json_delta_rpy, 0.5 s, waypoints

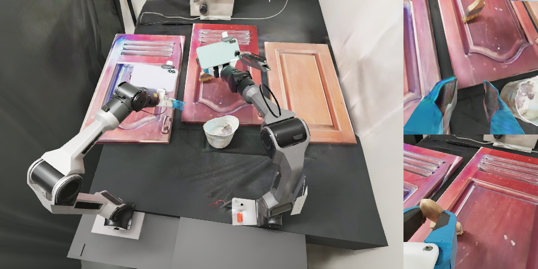R 573 -69 167, 82 25 -51, 30 -95 1, 25. L 375 53 169, 54 -34 -77, -31 -93 19, 29. Camera -160 -35 883, 48 0 -88, -1 -100 -1

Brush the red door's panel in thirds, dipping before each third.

{"right": {"position": {"x": 21.9, "y": -4.8, "z": -7.0}, "rotation": {"roll": 0.1, "pitch": 0.2, "yaw": -1.5}, "grip": 0.00}, "left": {"position": {"x": 0.1, "y": 0.1, "z": 0.0}, "grip": 0.22}}
